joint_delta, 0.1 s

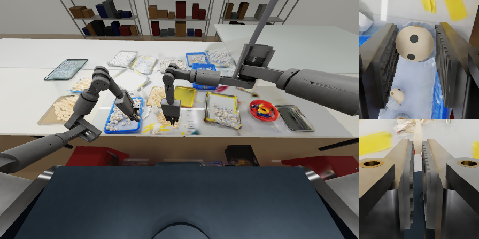R joints -10 101 26 -58 71 89 86, 401 42 98, -1 0 -100, -16 -99 1, 4. L joints 42 85 -67 -106 -51 124 14, 430 274 114, 2 -8 -100, -99 -15 0, 23. Torso joints 58. Base. Head 0 57. Camera 62 2 666, 54 -1 -84, 0 -100 1

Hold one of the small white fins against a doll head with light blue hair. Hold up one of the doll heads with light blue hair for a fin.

R507500491503513492265496 L500503497500505504480494 E500499
